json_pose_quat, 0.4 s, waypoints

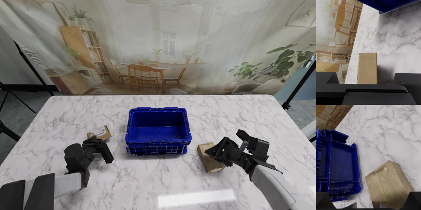R 382 -244 78, 68 43 -59, -13 -72 -68, 42. L 464 319 52, 92 -16 -35, -38 -25 -89, 27. Camera 102 -10 715, 68 1 -74, 2 -100 0
{"right": {"position": [0.382, -0.244, 0.078], "rotation": [0.320, -0.871, 0.192, -0.320], "gripper": 0.042}, "left": {"position": [0.464, 0.319, 0.052], "rotation": [0.293, -0.620, 0.537, -0.491], "gripper": 0.027}}

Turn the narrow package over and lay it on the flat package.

{"right": {"position": [0.387, -0.247, 0.084], "rotation": [0.315, -0.866, 0.182, -0.344]}, "left": {"position": [0.466, 0.309, 0.048], "rotation": [0.315, -0.581, 0.554, -0.506], "gripper": 0.019}}
